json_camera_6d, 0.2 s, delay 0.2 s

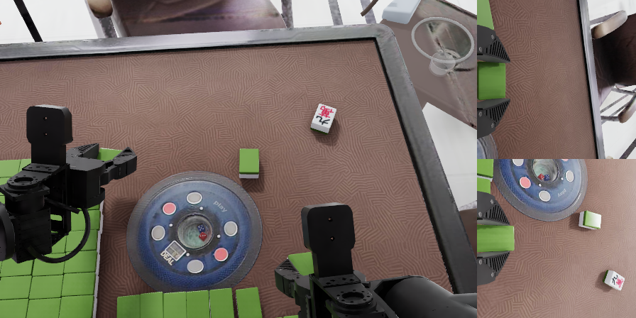R 96 161 674, -9 -3 100, 99 -11 9, 35. L -216 -9 770, 9 -27 96, 99 12 -6, 49. Camera 752, 0 -49 -87
{"right": {"position": [0.096, 0.161, 0.674], "rotation": [-0.105, -0.994, -0.041, 0.990, -0.108, 0.091], "gripper": 0.035}, "left": {"position": [-0.216, -0.009, 0.770], "rotation": [0.098, -0.956, -0.276, 0.991, 0.119, -0.060], "gripper": 0.049}}

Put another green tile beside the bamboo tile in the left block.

{"right": {"position": [0.071, 0.191, 0.679], "rotation": [-0.076, -0.997, -0.020, 0.996, -0.077, 0.046], "gripper": 0.000}, "left": {"position": [-0.249, 0.011, 0.779], "rotation": [-0.062, -0.960, -0.273, 0.997, -0.074, 0.036], "gripper": 0.006}}
